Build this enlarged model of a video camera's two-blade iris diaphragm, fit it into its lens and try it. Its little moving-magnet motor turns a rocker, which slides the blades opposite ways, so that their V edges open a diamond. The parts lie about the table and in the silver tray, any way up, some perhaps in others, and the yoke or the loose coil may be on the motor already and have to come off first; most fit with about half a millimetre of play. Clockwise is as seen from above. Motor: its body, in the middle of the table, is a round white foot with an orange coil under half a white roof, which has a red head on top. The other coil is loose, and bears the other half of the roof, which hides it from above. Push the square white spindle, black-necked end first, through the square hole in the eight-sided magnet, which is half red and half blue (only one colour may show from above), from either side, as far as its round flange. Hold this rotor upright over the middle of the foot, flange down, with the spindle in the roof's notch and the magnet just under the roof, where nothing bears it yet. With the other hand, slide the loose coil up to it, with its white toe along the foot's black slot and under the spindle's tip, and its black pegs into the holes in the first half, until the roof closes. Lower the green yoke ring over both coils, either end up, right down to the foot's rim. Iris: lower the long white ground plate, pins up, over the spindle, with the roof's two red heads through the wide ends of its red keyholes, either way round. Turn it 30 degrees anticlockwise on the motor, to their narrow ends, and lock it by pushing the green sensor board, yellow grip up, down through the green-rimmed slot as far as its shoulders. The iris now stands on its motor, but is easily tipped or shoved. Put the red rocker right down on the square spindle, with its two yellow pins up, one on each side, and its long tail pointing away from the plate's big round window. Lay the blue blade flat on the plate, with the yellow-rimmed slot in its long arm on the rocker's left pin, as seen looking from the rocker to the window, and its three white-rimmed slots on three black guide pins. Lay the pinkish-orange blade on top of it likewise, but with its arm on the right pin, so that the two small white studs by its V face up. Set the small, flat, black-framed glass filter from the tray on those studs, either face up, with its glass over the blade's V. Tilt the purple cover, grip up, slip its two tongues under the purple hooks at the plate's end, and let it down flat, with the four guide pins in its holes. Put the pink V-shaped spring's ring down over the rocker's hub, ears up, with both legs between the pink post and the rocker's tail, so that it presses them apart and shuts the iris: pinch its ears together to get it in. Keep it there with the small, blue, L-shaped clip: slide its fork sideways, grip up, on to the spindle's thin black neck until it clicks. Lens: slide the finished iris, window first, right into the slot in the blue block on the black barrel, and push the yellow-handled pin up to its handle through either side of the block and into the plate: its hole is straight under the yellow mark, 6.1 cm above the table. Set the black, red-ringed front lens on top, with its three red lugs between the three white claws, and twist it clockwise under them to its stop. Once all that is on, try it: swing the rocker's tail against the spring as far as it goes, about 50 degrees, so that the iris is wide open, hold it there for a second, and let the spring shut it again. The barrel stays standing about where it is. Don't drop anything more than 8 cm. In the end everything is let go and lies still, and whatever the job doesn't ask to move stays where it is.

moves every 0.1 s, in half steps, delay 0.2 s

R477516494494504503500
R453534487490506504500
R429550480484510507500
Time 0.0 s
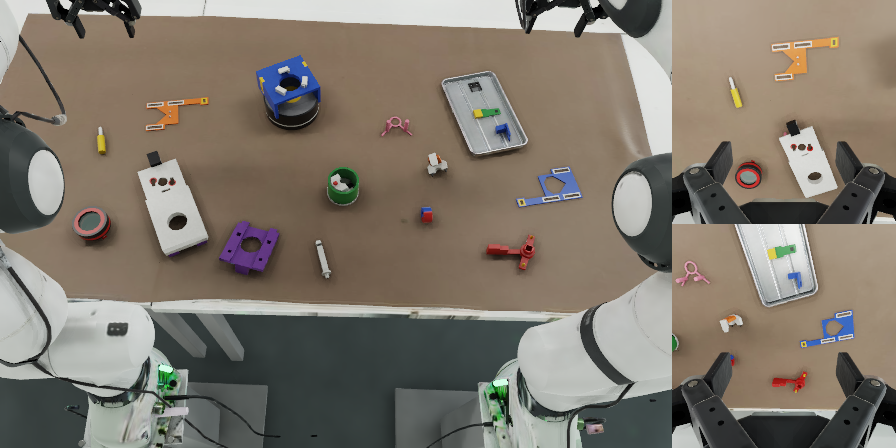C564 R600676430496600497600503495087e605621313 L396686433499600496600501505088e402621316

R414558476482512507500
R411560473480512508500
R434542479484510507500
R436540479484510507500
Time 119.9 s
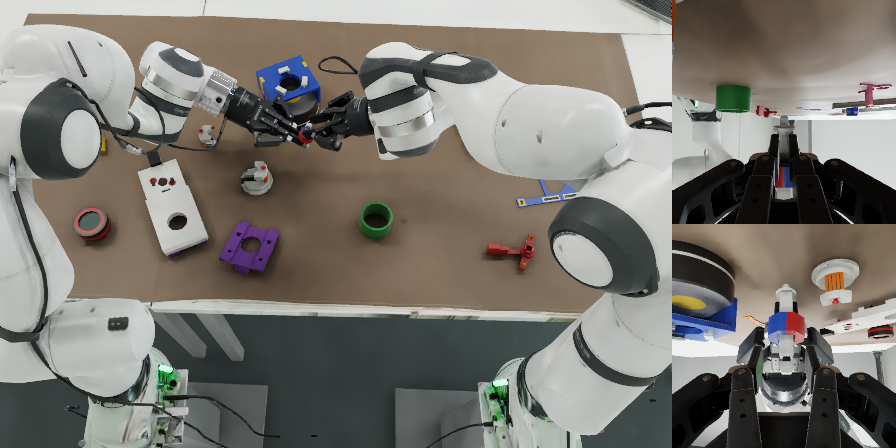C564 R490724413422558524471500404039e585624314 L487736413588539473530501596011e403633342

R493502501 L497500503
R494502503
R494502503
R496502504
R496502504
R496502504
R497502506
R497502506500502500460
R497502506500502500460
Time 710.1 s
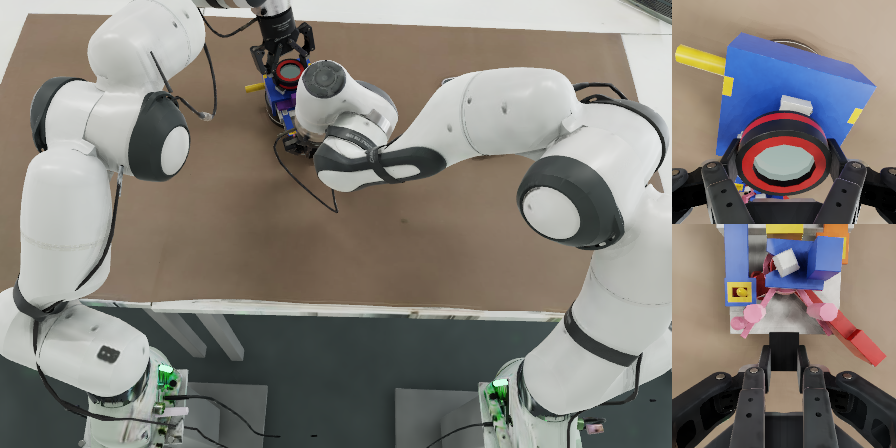C564 R492747414491596526595500531025e581633331 L478734454517596479584497555073e425652357

R523496503496486499490
R523496503496486499490
R523496503496486499490
R523496503496486499490
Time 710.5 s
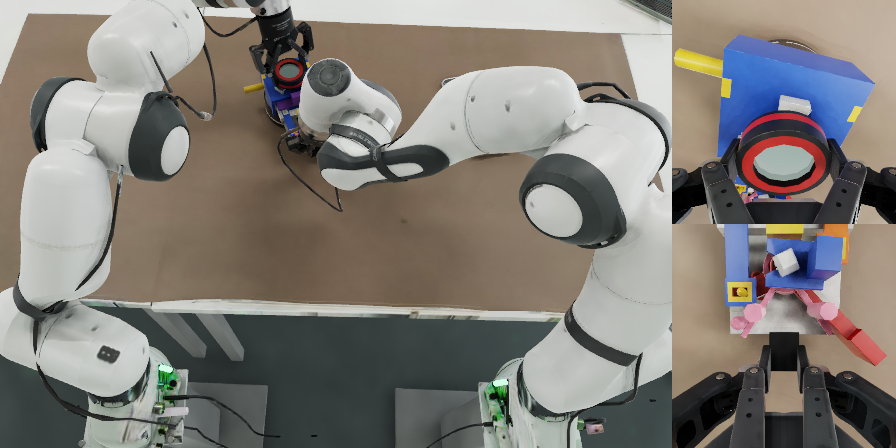C564 R493747415490596526594500535025e581633331 L478734454517596479583497556073e425652357

R524496501496486499490
R525496503496486499490 L501500496
R523496500496488499490 L501500496
R520496500494490497490 L503500494
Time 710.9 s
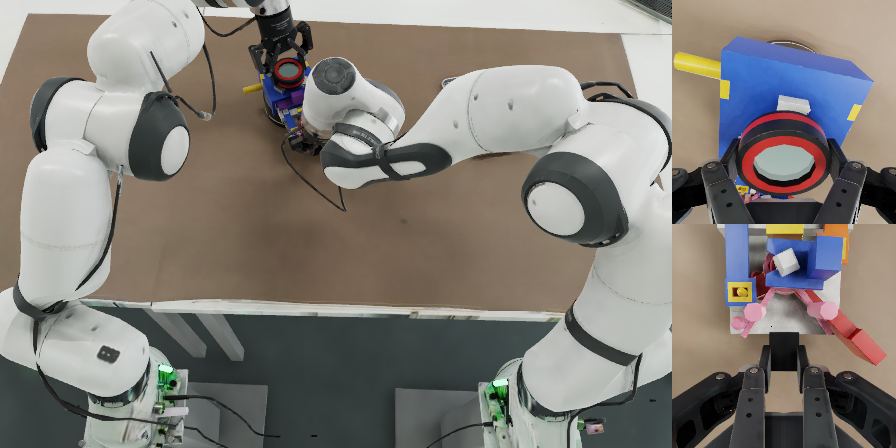C564 R494747416489596526592500539025e582633332 L477734454517596479583498556073e425652357

R518496499494492497490 L503500494
R517496497494492497490 L503500494
R517496497494492497490 L503500494
R517496497494492497490 L503500494
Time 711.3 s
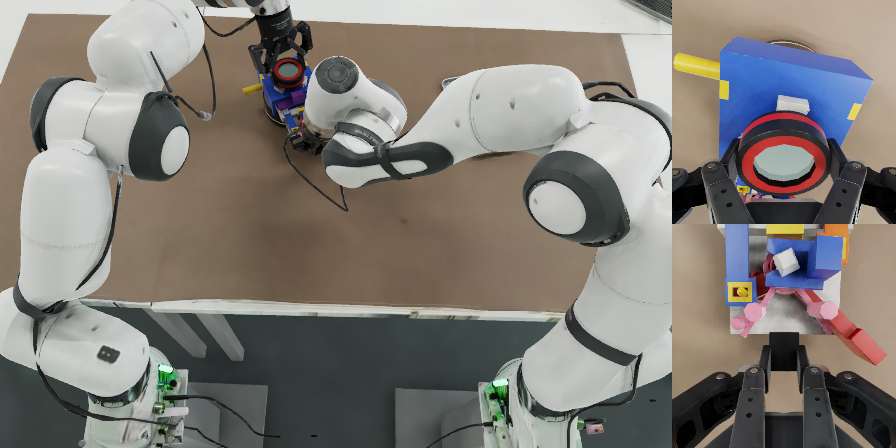C564 R494747416489596526592500540025e583633332 L477734455517596479582498557073e425652357

R517496497494492497490 L503500494
R516496496497494497490 L503500494
R513498496 L503500494
R511498494 L503500494
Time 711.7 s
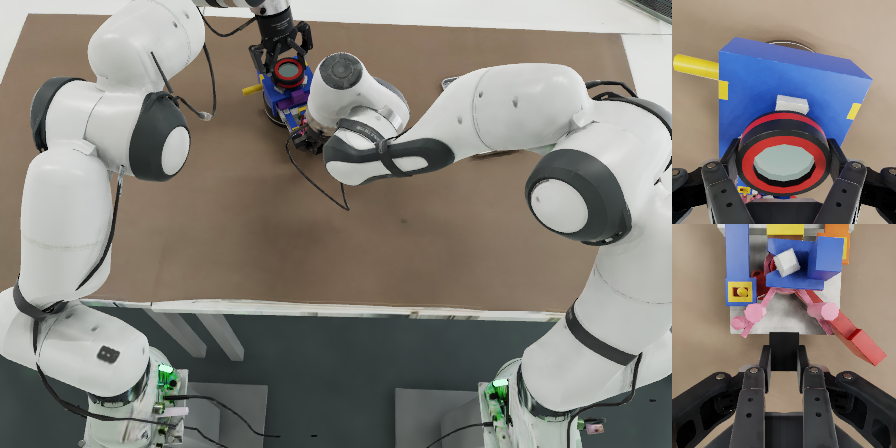C564 R495747416487596524591501542025e583633332 L477734455516597480582498557073e425652357

R510498496 L501500496
R510498496 L501500496
R509498494 L501500496
R509498494 L501500496
R509498494 L501500496
R509498494 L501500496
R509498494 L501500496
R509496494 L501500496
R509498494 L501500496
R509498494 L501500496499506499490
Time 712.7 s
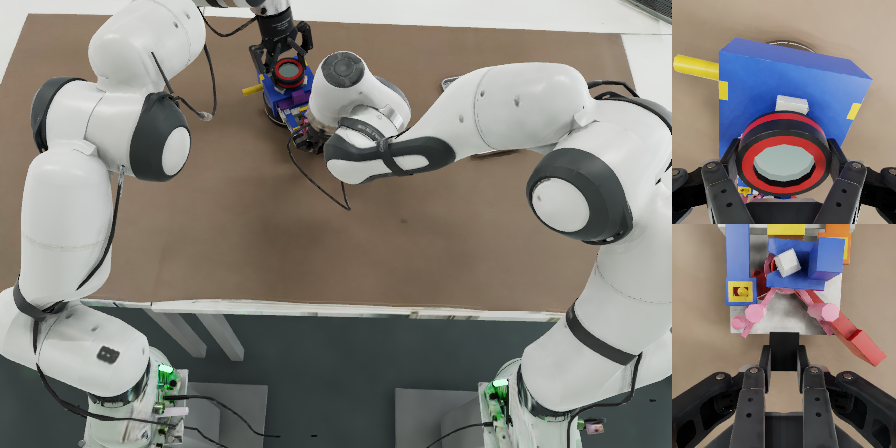C564 R495747416487596523590501543025e584633332 L477734455516597480582498557073e425652357

R509498494 L501500496499508499490
R509496494 L500500497497508500490
R509496494 L500500497497508500490
R509498494 L501500496497510500490
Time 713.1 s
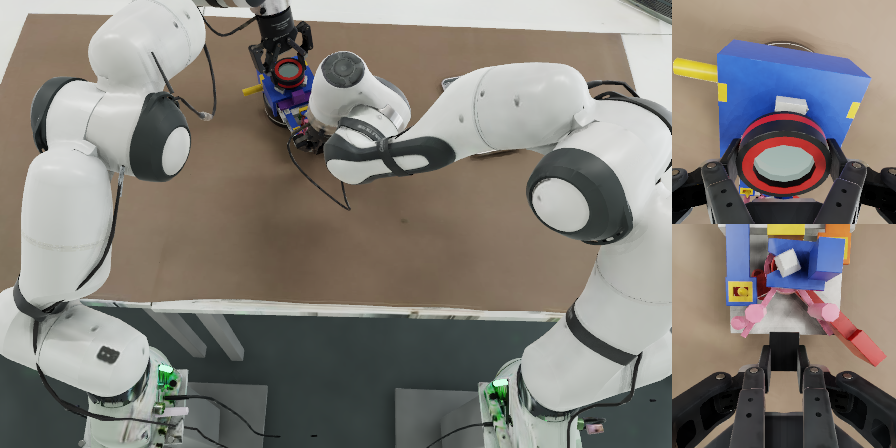C564 R495747416487596523590501543025e584633332 L477734455516597480583498555073e425652357

R509498494 L501500496497510500490
R509496494 L501500496497508500490
R509496494 L503500494494506500490
R509496494 L503500494494504500490
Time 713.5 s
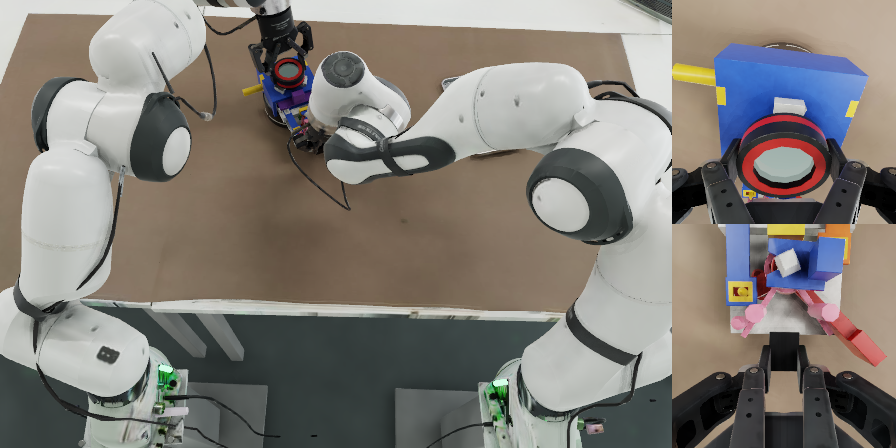C564 R495747416487596523590501543025e584633332 L477734455515597480585497552073e425652357

R509498494 L503500494
R509496494 L503500494
R509496494 L503500494
R509496494 L503500494
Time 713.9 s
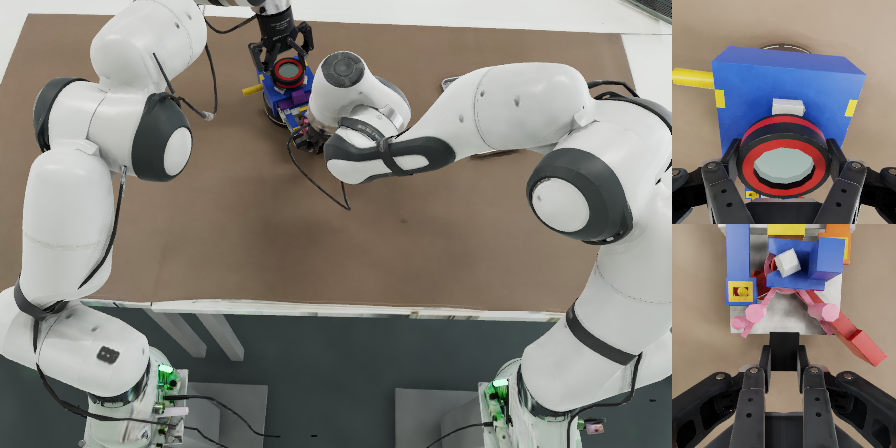C564 R495747416487596523590501543025e584633332 L477734455515597480587497550072e425653357

R509498494 L503500494
R509498494 L503500494
R509498494 L503500494
R507498496 L503500494
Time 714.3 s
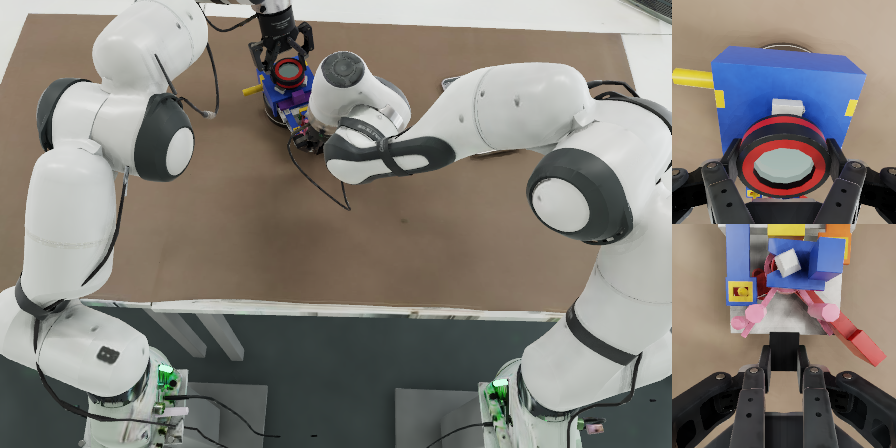C564 R495747416487596523590501544025e584633332 L477734455514597478587498549072e426654358

R507498496 L503500494
R507498496 L503500494
R507498496 L503500494499500499490
R507498496 L503500494499504499490
R507496496 L503500494499508499490
R507498496 L503500494499512499490
R508498497 L503500494499516499490
R508496497 L501500496499518499490
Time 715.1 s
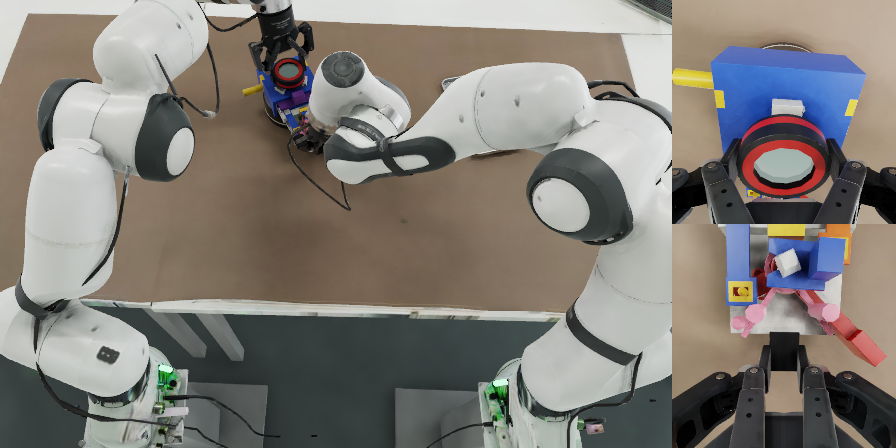C564 R495747416488596523590501544025e584633332 L477734455514597478587499548072e426654358

R507498499 L501500496499518499490
R507498499 L501500496499518499490
R507498499 L501500496500514500490
R506496500 L501500496501512499490
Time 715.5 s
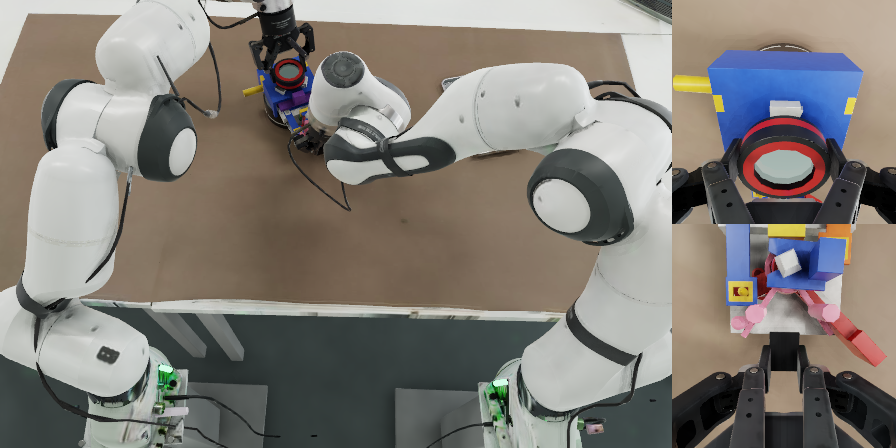C564 R496747416488597523590501544025e584632332 L477734455512596477590499543072e426656359

R506496500 L503502494500508497490
R506498500 L503502494500506497490
R506496500 L503502494
R506496500 L503502494
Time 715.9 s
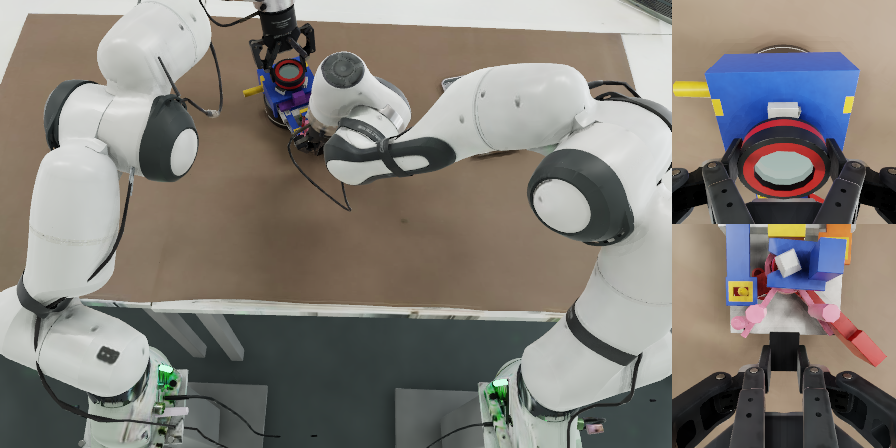C564 R496747416488597523590501544025e584632332 L477734455511596476592499540072e426656360

R506496500 L501502496
R504496501 L501502496
R504496501 L501502496
R504496501 L501502496
R504496501 L501502496
R504496501 L501502496
R504496501 L501502496
R503496500 L501500499500502500490
R500494497 L500500500500500500490
R500494497
R500494497
R500494497
R500494497
R500494497
R500494497
R500494497
R500494497
R500494497
R500494497
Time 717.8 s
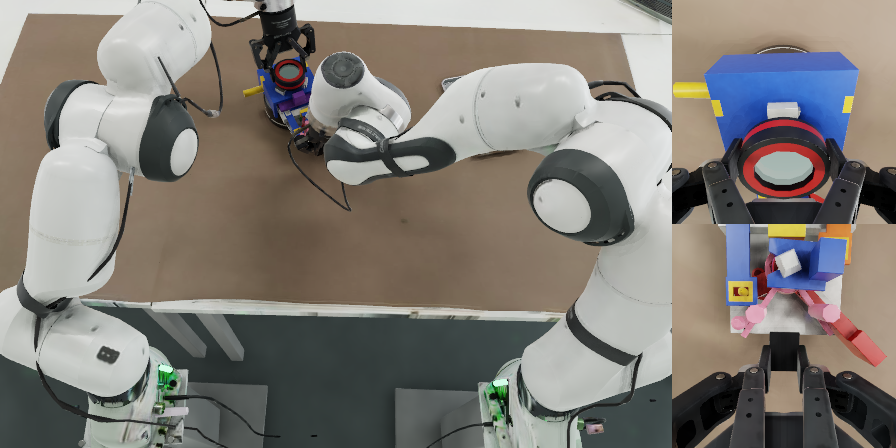C564 R496747415488597523590501544025e584632332 L477734455511596476592499539072e426657360

R500494497
R500494497
R500494497
R500494497500500500514 L500500500500498500514
R500494497500500500512 L500500500500498500512
R500494497500500500512 L500500500500498500512
R494492500501500501506 L503500503501498499508
R483492503 L510494513504494496500
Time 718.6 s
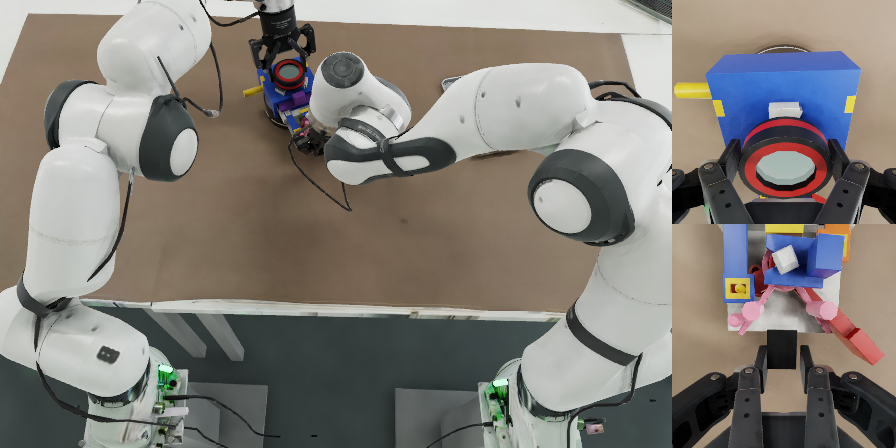C564 R497747415489597522590500544034e584632332 L476734454510596475592500538080e426657360

R482496504 L510494513504494496500
R482500504 L510494513504494496500
R482502504 L508494511504494496500
R483502506 L510494507503496497500
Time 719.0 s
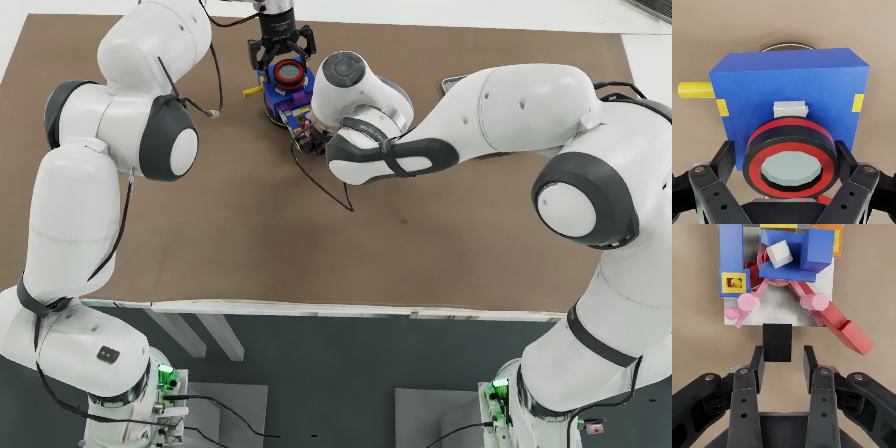C564 R498746415490597523589499545037e585631330 L476734454510596475593501538083e426657360

R486504506 L510494501
R487504504 L510494499
R490506504 L507496499
R492506503 L504496499
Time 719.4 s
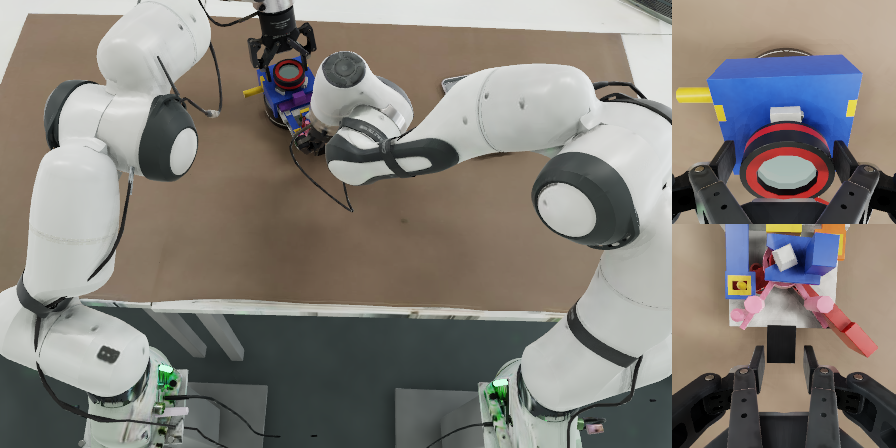C564 R497745415489597523589500545037e584631330 L476734455510597476592499538083e426657360

R492508503 L504496499
R493506504 L503496497
R493504504
R496500504
